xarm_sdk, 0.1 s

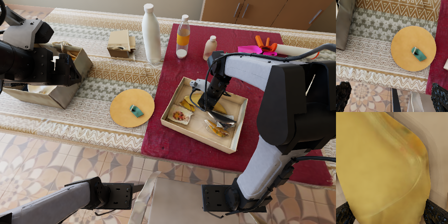R 374 -182 15, 2 2 -100, 82 -57 0, 79. L 275 275 296, 45 -1 -89, 0 -100 1, 94. Camera 47 -3 556, 46 1 -89, 2 -100 0
right.set_servo_cartesian([374.5, -181.7, 15.4, 179.9, -1.4, 55.1])
right.set_gripper_position(711)
left.set_servo_cartesian([274.7, 274.8, 295.6, 179.2, -26.5, 0.3])
left.set_gripper_position(850)

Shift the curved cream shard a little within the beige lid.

right.set_servo_cartesian([371.4, -184.5, 2.0, 179.8, -0.4, 55.6])
right.set_gripper_position(651)
left.set_servo_cartesian([274.6, 274.8, 295.8, 179.2, -26.5, 0.3])
